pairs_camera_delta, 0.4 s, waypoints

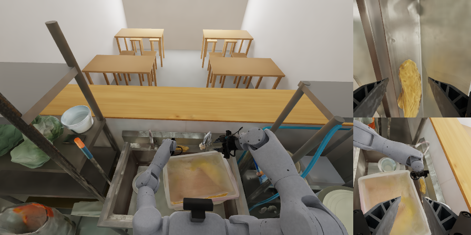R 205 153 836, -56 23 79, 22 -88 42, 33. L -18 263 1360, 13 26 96, 11 -96 25, 61. Camera 1457, 0 -70 -71

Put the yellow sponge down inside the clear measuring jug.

R: rotation rx=+0.0 ry=+0.0 rz=+0.0 grip=+1 | L: position x=+10 y=+10 z=+40 rotation rx=+0.0 ry=+0.3 rz=-0.4 grip=-5
